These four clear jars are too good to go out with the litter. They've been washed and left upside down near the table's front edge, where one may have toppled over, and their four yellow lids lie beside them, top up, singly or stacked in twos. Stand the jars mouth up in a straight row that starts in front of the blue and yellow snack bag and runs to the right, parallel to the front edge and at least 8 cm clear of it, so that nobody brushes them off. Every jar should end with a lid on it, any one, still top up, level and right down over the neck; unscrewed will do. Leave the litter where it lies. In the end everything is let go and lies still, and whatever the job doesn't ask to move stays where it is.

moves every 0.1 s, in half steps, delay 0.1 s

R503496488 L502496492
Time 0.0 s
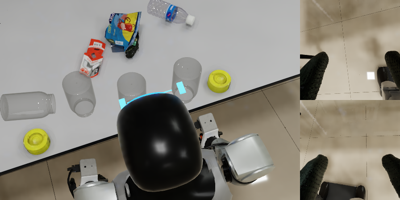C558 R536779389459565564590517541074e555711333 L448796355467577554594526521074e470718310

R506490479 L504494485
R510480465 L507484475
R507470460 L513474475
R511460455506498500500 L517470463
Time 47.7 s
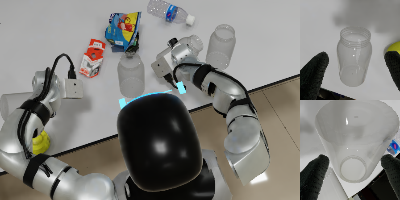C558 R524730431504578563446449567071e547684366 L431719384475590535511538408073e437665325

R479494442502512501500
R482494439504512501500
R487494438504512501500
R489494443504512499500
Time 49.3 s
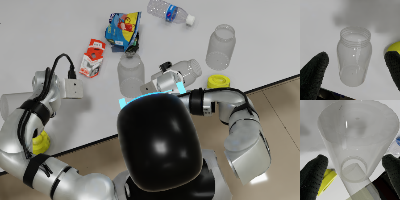C558 R519729409514577562457449574074e550688363 L431719384475590535511538408073e437665325

R490450464500502500500
R495448465496496501500
R501442482498492501500
R511472513493482504500
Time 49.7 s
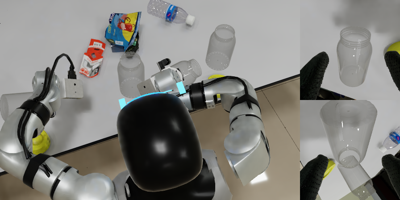C558 R518721405514577562456449574074e549681366 L431719384475590535511538408073e437665325

R512502539488476505500e547486497
R519522557481468507500e552490492
R520524568479464509500
R524504540474472519500
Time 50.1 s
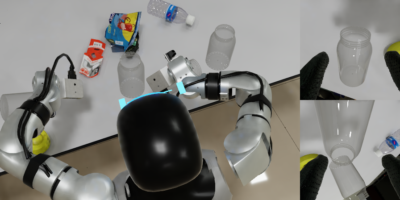C558 R523719412504582558446454570074e559677366 L431719384475590535511538408073e437665325

R530480513471486529500
R538474498467496536500
R541478501466500538500
R538494511473502528500
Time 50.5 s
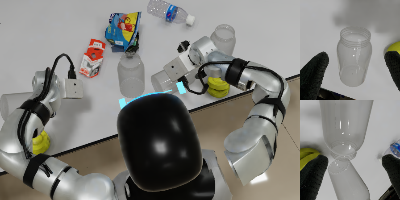C558 R529718415491589545445458572074e567674364 L431719384475590535511538408073e437665325

R531502515484500520500
R518506511492500512500
R507500506496500507500
R501496504
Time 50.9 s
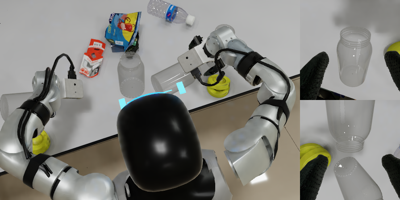C558 R536719417481592534450461578074e570672363 L431719384475590535511538408073e437665325

R497496503
R496496501
R496496501
R496496501
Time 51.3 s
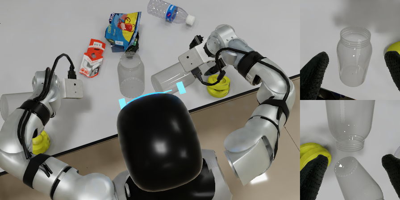C558 R537719418481592533451462578074e570672363 L431719384475590535511538408073e437665325

hold
hold
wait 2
R500524506
R501548513
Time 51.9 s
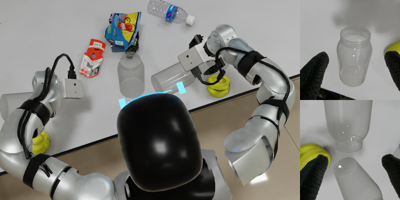C558 R536718418480592533452461578074e570672363 L431719384475590535511538408073e437665325

R505568520501502498500
R510574522
R510562522
R510550517
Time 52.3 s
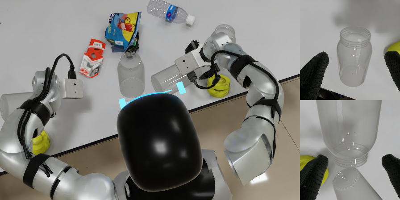C558 R534729420477592533453460579074e564677365 L431719384475590535511538408073e437665325

R506536514
R507526512
R507516506
R509508505
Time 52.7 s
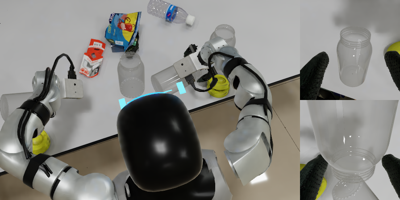C558 R534735423478592533454460580074e559680366 L431719384475590535511538408073e437665325

R506504502501498496494
R506504502501498496494
R504504501501498496488
R502504501501498496488
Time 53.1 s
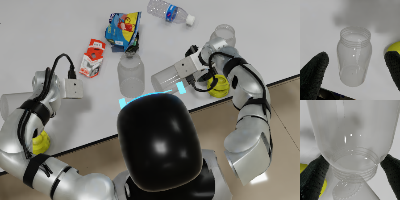C558 R534735423478592533454460580069e558680366 L431719384475590535511538408073e437665325

R502492501501498496488
R502482501501498498488
R501476498501500498494
R502476501502500501494
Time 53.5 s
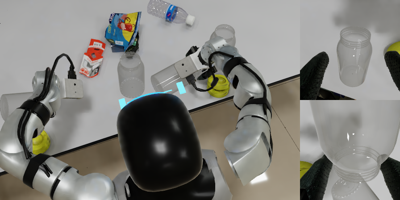C558 R535734423480592533452461579061e558679366 L431719384475590535511538408073e437665325

R498484501501500502494
R500494500499500502504
hold
hold
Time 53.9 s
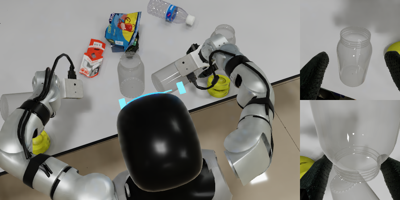C558 R535732423480592534452461578061e560678366 L431719384475590535511538408073e437666325

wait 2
R502484501504500501490 L495524509
R501470502506496502490 L493548519500502500500
R503464503521486500490 L487562525
R503468503530478496490 L484562529
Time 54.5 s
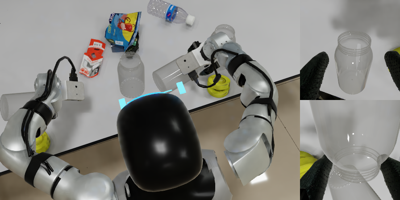C558 R536729424480591536451459577061e562677365 L431723385476591534510538408073e438668327

R504460507549468489490 L483550524
R491454508559462484490 L480538519
R484448506568458474490 L484524514
R473440507573460469490 L488520511
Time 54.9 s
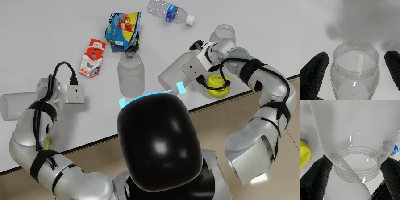C558 R537722425477580556436444553061e572675361 L429734390476591534510538408073e441674332

R466438511577464464490 L492510506
R462436516578470460490 L495502503
R470440518580476454490 L496498501
R475446516581480450490
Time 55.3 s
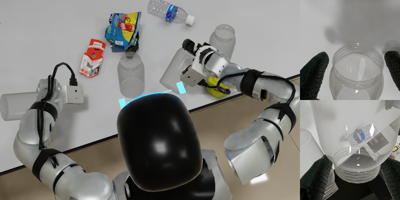C558 R532713427478555580416447514061e575675359 L428736391476591535510538408073e442676333

R490452507577486449490 L498498501502500501491
R501458498571490449490 L498498499502500501491
R512468493559496454490 L498498499500500500482
R515476492551498460490 L498500499500500500482
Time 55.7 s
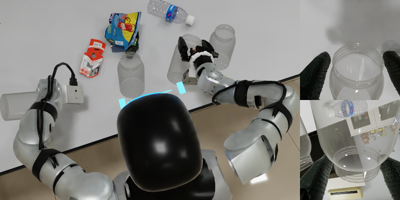C558 R530707428482527594405470490061e573678360 L428736391476590535509539408069e442676333

R512486495539500472490 L498490499500500500491
R507492498531500478490 L500480500500500500491
R500506506518500487490 L502474501500502500491
R495516511510498493490 L500476500
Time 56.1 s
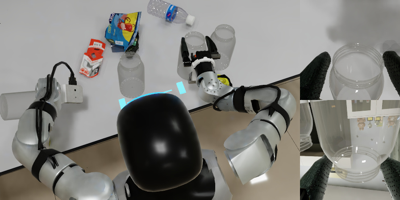C558 R532704428485506599401493486060e571681359 L428734391476590535510539408068e442675332

R499516510 L500484500
R501508504 L500492500
L499494502
L499494502
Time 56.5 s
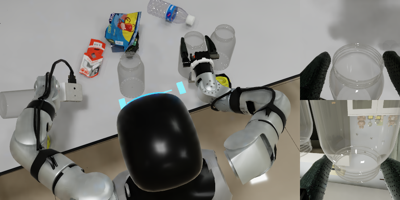C558 R532706429486504599401496486060e569683360 L428732390476591535509538408068e441674332

R497502495 L498494501
R497502495 L499494502
R497500497e496494505
hold
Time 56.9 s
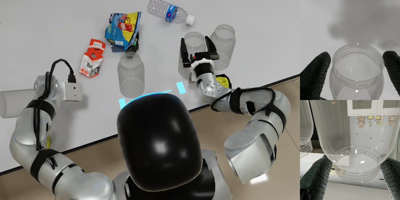C558 R533707429485503599401496485060e569684360 L428732391476590535509538408068e441673332

hold
R506502500
R504500501
R504498501
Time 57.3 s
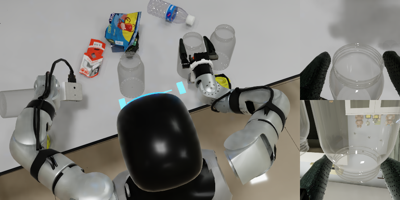C558 R532706429484502599401496484060e569683360 L428732391476590536509539408068e441673332

hold
hold
hold
hold
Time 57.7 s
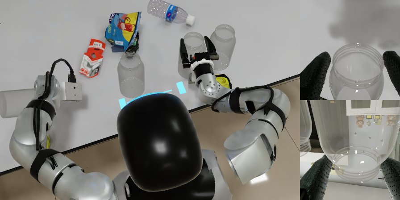C558 R532706429484503599401496484060e569683360 L428732391476590536509539408068e441673332

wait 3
R499506502 L499488502502498501490
R499514502 L501476504504496499490
R499518502502500501490 L504470509513490498490
R500520500 L507470512521486493490
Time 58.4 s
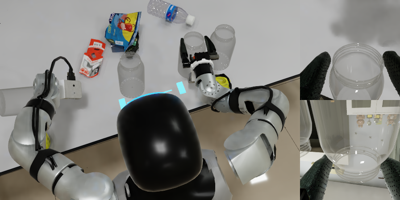C558 R532707429485502599401496485060e568683360 L428729391475590537511541409068e441672331

R500514500502500501515 L513472520532482488490
R498508499500500500515e489494509 L514470525540478484490
R497506497498498499511e488488511 L519468528548476476490
R499512496 L526464532554476470490
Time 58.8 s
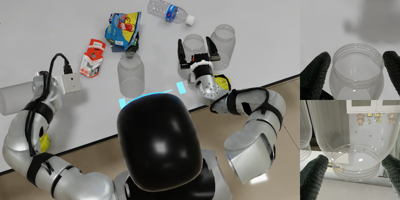C558 R532708430484500599401496484073e567684360 L429724394476583551525556421068e438672328

R505504489 L533456530557476460490
R500488485 L540450528554478455490
R494466471 L549440524554480449490
R489450457499498496500 L552436521551482446490
